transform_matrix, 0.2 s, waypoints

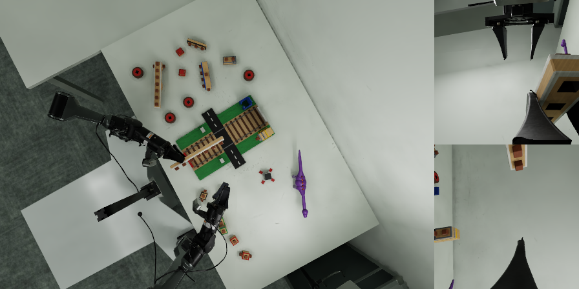R 269 -122 324, 76 64 9, 0 -13 99, 55. L 175 46 300, 51 -86 6, 14 2 -99, 31. Camera 294 -5 1331, 2 4 -100, 88 -47 0
right matrix: -0.647 -0.002 0.763 0.269 0.756 -0.132 0.641 -0.122 0.100 0.991 0.087 0.324; gripper: 0.055
left matrix: -0.849 0.144 0.509 0.175 -0.512 0.019 -0.859 0.046 -0.134 -0.989 0.057 0.300; gripper: 0.031

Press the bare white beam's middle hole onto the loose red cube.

right matrix: -0.742 -0.059 0.667 0.251 0.669 -0.106 0.735 -0.092 0.027 0.993 0.118 0.331
left matrix: -0.849 0.144 0.509 0.176 -0.512 0.020 -0.859 0.046 -0.134 -0.989 0.057 0.300; gripper: 0.000
